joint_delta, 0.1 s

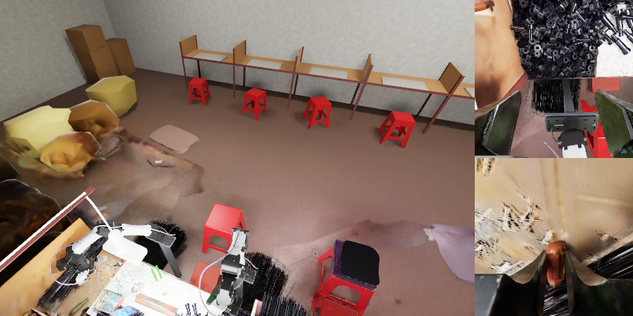R joints -39 138 112 -66 -11 -87, 351 -592 -10, 9 17 -98, 75 -66 -5, 20. L joints 10 85 111 -86 5 11, 278 351 310, 51 1 -86, -3 -100 -3, 87. Camera 534 513 1500, -69 -28 -67, -38 93 0

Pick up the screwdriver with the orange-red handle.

R499486489516489503480
